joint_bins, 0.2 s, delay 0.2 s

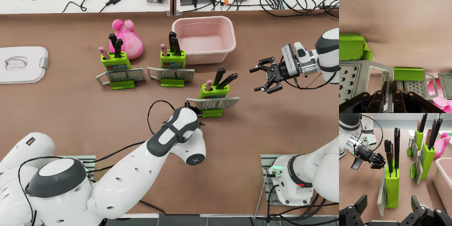R joints 49 -23 -47 -155 53 126 -127, 366 -326 244, -6 83 -56, 100 7 0, 84. L joints 56 -49 -128 -115 38 149 61, 308 -51 105, 81 1 -58, -1 100 0, 10. Camera -45 29 1035, 32 1 -95, -1 -100 -1

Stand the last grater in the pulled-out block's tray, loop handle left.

128 128 128 128 128 128 128 254 129 126 127 129 128 129 127 0
